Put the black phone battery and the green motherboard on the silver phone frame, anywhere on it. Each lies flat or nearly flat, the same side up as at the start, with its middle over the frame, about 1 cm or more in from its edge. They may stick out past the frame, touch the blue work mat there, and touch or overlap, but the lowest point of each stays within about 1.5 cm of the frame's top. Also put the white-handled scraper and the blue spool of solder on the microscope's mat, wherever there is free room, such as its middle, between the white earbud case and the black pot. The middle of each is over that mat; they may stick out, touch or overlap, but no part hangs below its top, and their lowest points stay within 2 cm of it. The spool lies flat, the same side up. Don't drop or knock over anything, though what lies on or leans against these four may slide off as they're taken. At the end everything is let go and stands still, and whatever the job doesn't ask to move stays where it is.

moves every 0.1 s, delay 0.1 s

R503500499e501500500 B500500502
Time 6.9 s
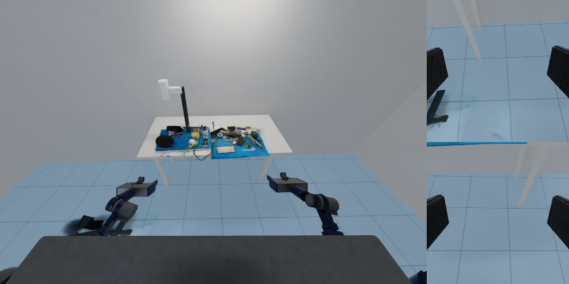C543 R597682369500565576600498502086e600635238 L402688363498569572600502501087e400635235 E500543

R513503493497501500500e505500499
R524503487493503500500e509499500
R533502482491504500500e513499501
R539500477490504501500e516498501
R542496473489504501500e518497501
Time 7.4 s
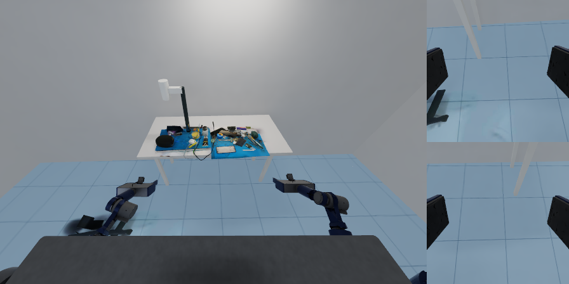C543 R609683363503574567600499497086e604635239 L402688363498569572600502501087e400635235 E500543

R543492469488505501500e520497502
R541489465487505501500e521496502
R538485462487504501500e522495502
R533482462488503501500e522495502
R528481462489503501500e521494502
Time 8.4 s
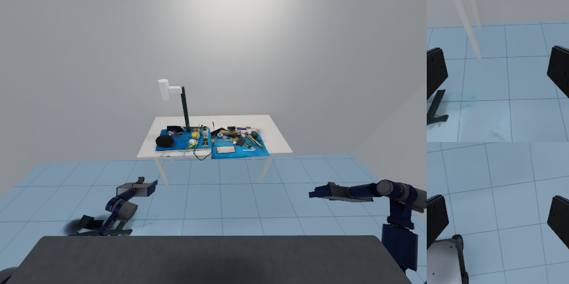C543 R638667329504594535599501486086e621630242 L402688363498569572600502501087e400635235 E500543

R503498494e504498500
R502500498
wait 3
R501500498
R501500499
hold
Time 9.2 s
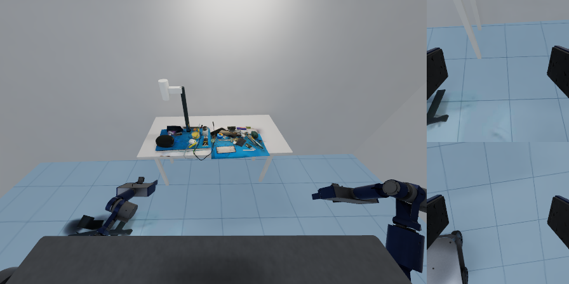C543 R638666328504594534599500486086e622630242 L402688363498569572600502501087e399635235 E500543

B504503500
B508505500
B512508500
B515510500
B516511500
B516511500
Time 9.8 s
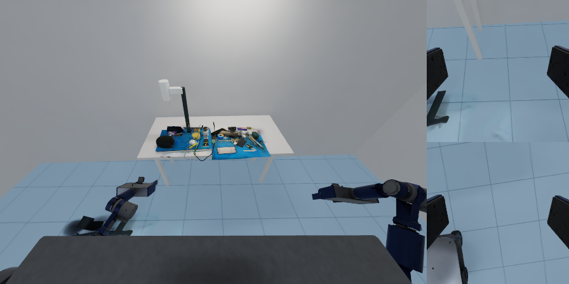C544 R637670329504594534599500487086e622634243 L401691363498569572600502501087e399639235 E500543

B516511500
B516511500
B516512500
B516512500
B516512500
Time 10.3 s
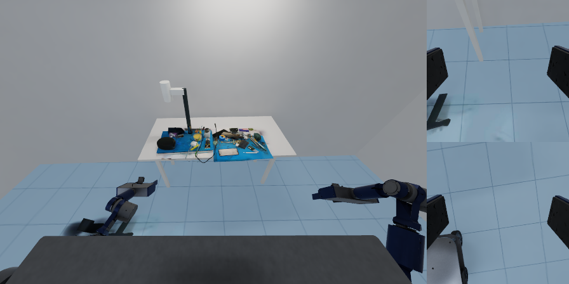C543 R639668330504594534599500487086e624632244 L403690365498569572600502501087e401637236 E500543

B516511500
B516511500
B516511500
B516511500
B516511500
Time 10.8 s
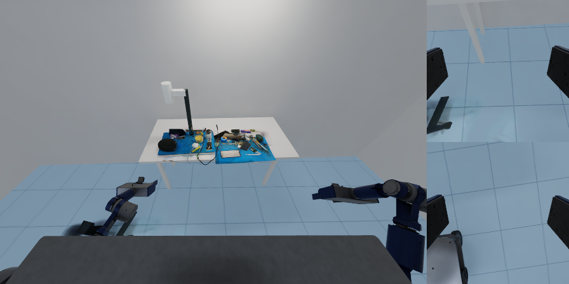C544 R638670329504594534599500488086e624633242 L402691361497569572600502502087e401639233 E500543

B516511500
B516511500
B516512500
B516512500
B516512500
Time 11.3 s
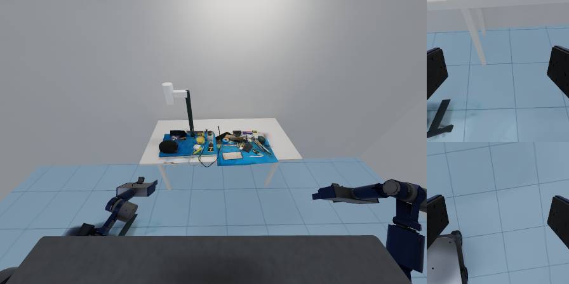C543 R637668328504594534599500486086e621632242 L401690364499569572600502500087e398637236 E500543

B516511500
B516511500
B516511500
B516511500
B516511500
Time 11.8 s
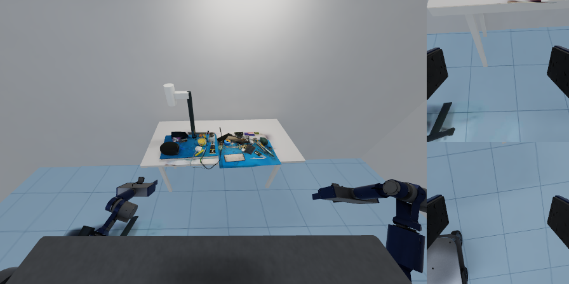C543 R636664330504594534599500487086e621628243 L400685365498569572600502501087e398633236 E500543

B516511500
B516511500
B516512500
B516512500
B516512500
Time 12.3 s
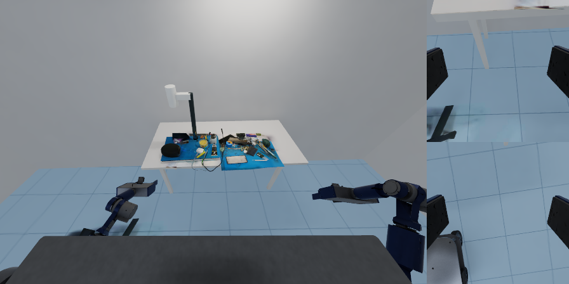C543 R638667329504594534599500487086e623631243 L402689364498569572600502501087e400636235 E500543

B516511500
B516511500
B516511500
B516511500
B516511500
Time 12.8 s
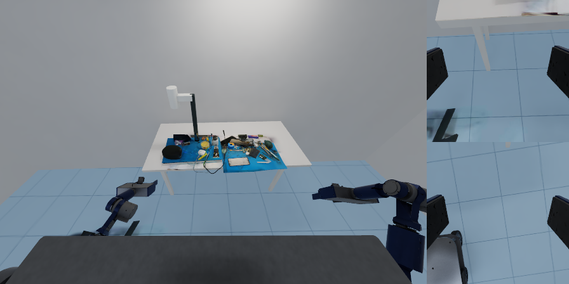C542 R633667325504594534599500486086e617631239 L398689361499569572600502500087e394636233 E500543

B516511500
B516511500
B516512500
B516512500
B516512500
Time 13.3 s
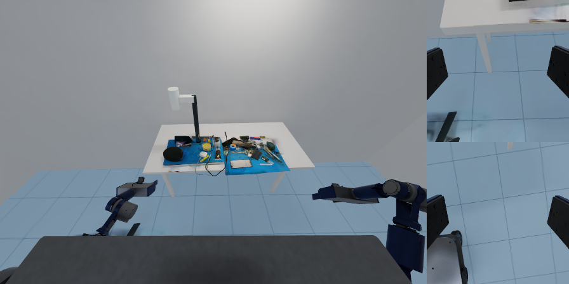C543 R637668328504594534599500486086e622632242 L401690364499569572600502501087e399637235 E500543

B516511500
B516511500
B516511500
B516511500
B516511500
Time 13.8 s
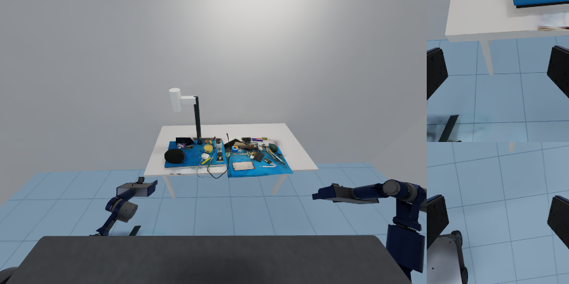C544 R637670326505594534599500486086e621634240 L401692363499569572600502500087e398639235 E500543

B516511500
B516511500
B516512500
B516512500
B516512500
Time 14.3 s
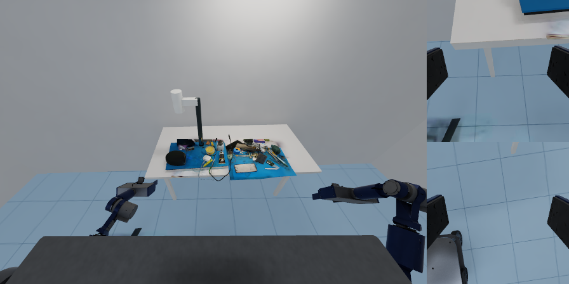C543 R640670329504594534599500487086e625634242 L404692363498569572600502501087e402639235 E500543

B516511500
B516511500
B516511500
B516511500
B516511500
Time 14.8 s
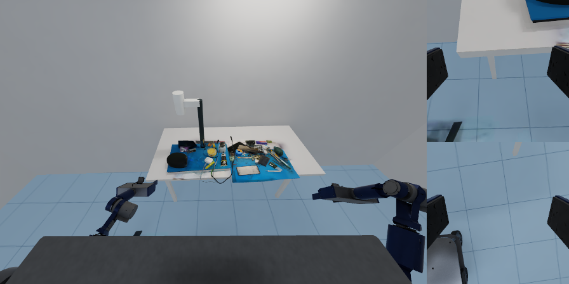C543 R637667326505594534599500485086e620631240 L402689365499569572600502499087e397636237 E500543

B516511500
B516511500
B516512500
B516512500
B516512500
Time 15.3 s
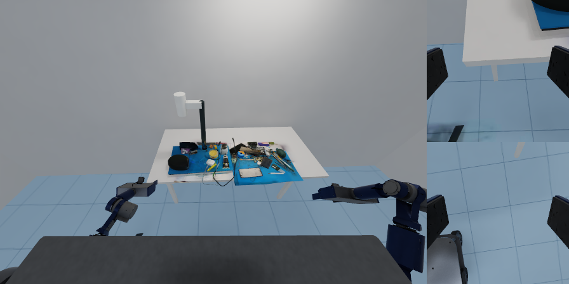C543 R638667332505594534599500486086e621631246 L402689369499569572600502500087e398636241 E500543

B516511500
B516511500
B516511500
B516511500
B516511500
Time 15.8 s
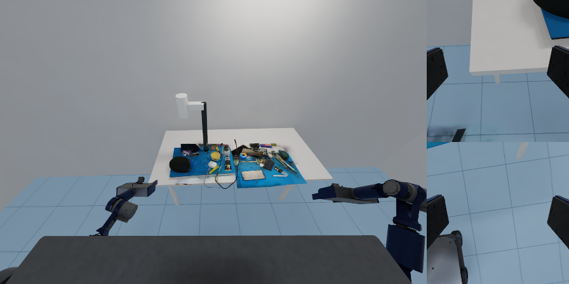C543 R634668333504594534599500486086e618632247 L398689369499569572600502501087e395637240 E500543

B516511500
B516512500
B516512500
B516512500
B516511500
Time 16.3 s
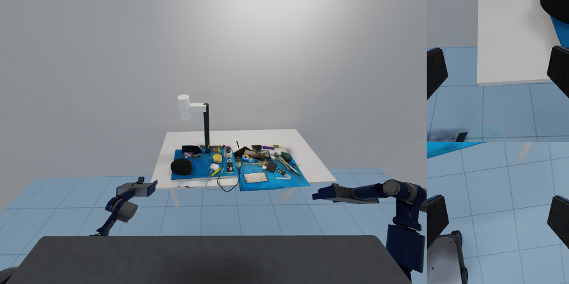C543 R636669326504594534599500486086e620633240 L401691363499569572600502500087e397638235 E500543

B516511500
B516511500
B516511500
B516511500
B516511500
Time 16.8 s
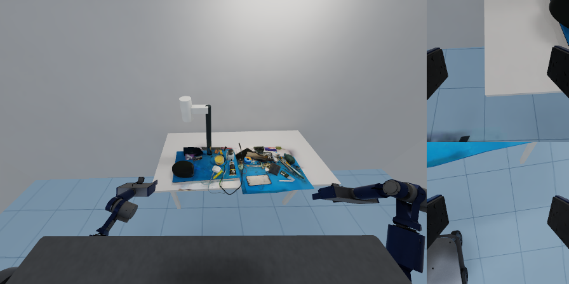C543 R639672325504594534599500486086e624635239 L404693361499569572600502500087e401640233 E500543

B516511500
B516512500
B516512500
B516512500
B516511500
